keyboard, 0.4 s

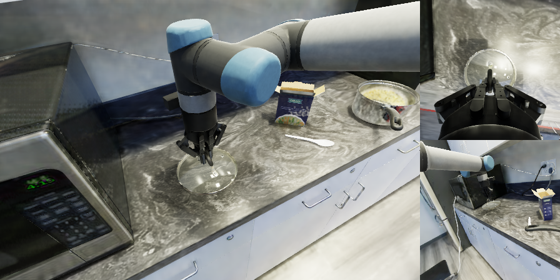R -43 379 361, 0 100 -1, 82 1 57, 12. Camera 492, -5 67 74, 100 8 0

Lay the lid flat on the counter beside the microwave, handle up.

> a32 f15 s27 q2 x12
